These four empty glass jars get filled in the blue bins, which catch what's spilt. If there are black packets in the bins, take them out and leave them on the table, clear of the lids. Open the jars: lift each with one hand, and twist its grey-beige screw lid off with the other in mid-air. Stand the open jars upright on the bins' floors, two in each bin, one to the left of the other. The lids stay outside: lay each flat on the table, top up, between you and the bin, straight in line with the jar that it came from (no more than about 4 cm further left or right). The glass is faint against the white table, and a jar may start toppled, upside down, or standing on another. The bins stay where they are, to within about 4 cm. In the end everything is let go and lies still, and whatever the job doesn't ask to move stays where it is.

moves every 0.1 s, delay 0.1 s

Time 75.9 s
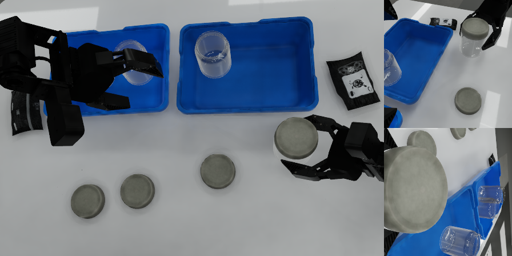C570 R516690298421548537541497591084e561613204 L460649312560579509424560475100e349594263

R453470522515497491490
R446473527517498489490
R439473529519498488490
R436472530519497488490e483519506
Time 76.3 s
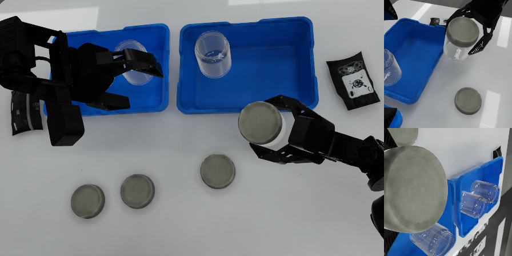C570 R499681307428552546537472589084e562611202 L460649312560579509424560475100e349594263

R438472529518497490490e478522510
R442472529518498491490
R453477525515499492490
R458480520512498493490
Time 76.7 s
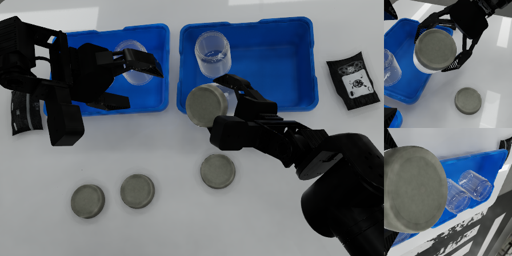C570 R479674317436552556529448581084e556618205 L460649312560579509424560475100e349594263

R469485515510499495490
R475486513508499497490
R485491507504499498490
R491492505
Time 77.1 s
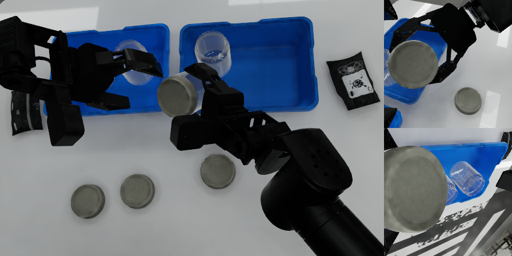C570 R466670323439549562522435573084e549623210 L460649312560579509424560475100e349594263

R496495503
R498496502
R500497501
R500496501
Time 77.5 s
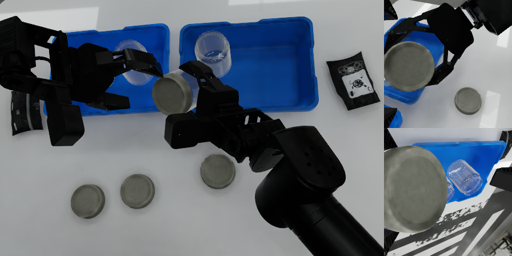C570 R464669324439549563522435572084e548624211 L460649312560579509424560475100e349594263

R500496501
R500497501
R500498501
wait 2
L503504500
L507509501
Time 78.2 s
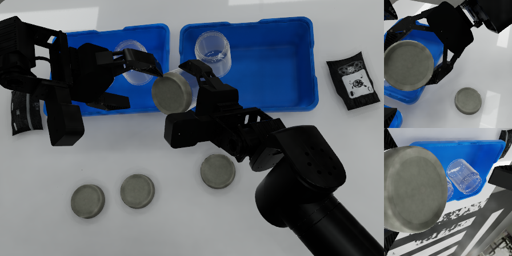C570 R464668324439549563522434572084e548624211 L460649313560579509424560475100e350595263

L514520500
L518528501498500499500
L515525500
L510519500
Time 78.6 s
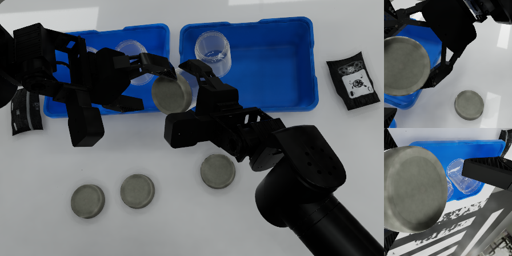C570 R464668324439549563522434572084e548624211 L465657314561579509425561474100e354598265

L506510499
L503505498
L501502499500500500460
L501501499500500500460
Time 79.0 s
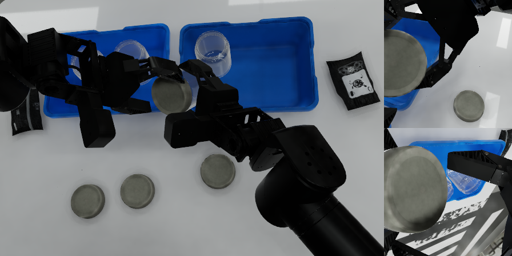C570 R464668324439549563522434572084e548624211 L467660314561579508425561474099e356599265

R500500501502502501490 L502501498497496497460
R500499501503504503490 L502500498495492494460
R500498501505509507490 L502500498490483487460
R501497503506512509490 L502498499486475481460
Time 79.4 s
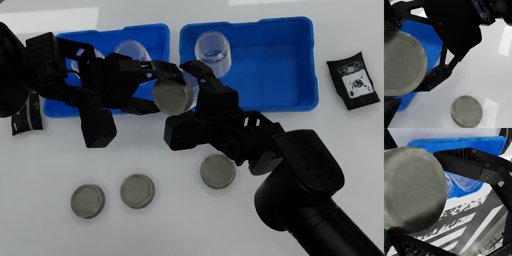C570 R464668324440547565524433570084e548624210 L467660314563577510429563469084e355600264

R500499501507513511490 L501500497483472478460
R500497501508514512490 L503498496483472477490e489525461
R501499499507514511490 L503499496483472478490e493526461
R500500499507514511490 L502500496482471477490
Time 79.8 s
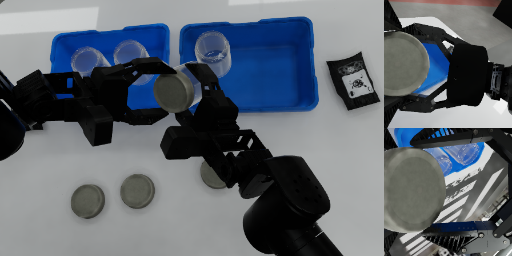C570 R465666326449528582549431554084e540628201 L467658316579556527475568431082e349609249

R499500499506512510490 L500499495485475480490
R499502498505510508490 L499498494487478483490
R500502498503506505490 L499495492491487489490
R499503497500503502490 L498494491495495495490
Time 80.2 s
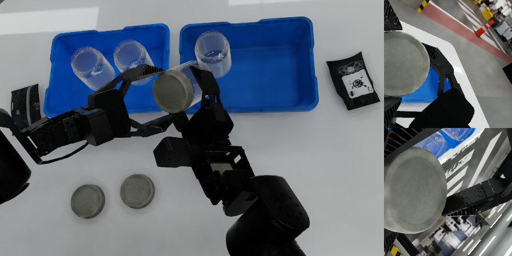C570 R466665327461515591565434539084e533631196 L467657316579541545519554418082e348616237

R498501498 L498492492
R498500498 L498492492
R498501498 L499495494
R499501498 L500498497
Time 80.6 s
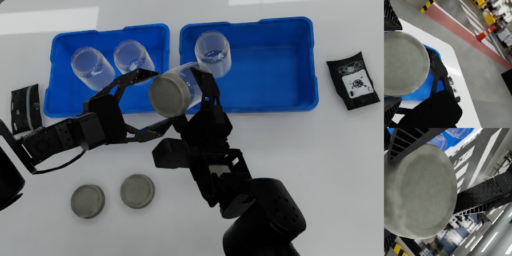C570 R466665327462514591566435538084e531631195 L466655313579540546522551417082e346616234

R499502499 L500499499
hold
hold
hold
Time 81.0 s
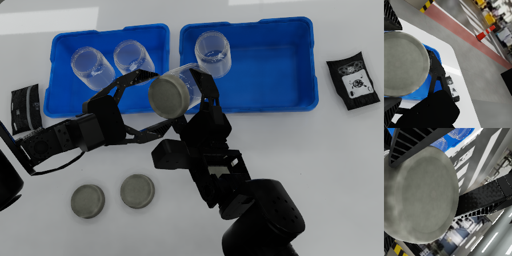C570 R466665326462515591566435538084e531631195 L466654313579540546522551417082e346615234

hold
R501502501 L499498499
R502503503 L498496498
R506507507500500501490 L498494495
R510509511499501502490 L498493493499499501490
R527511519493504506490 L509504492493496503490
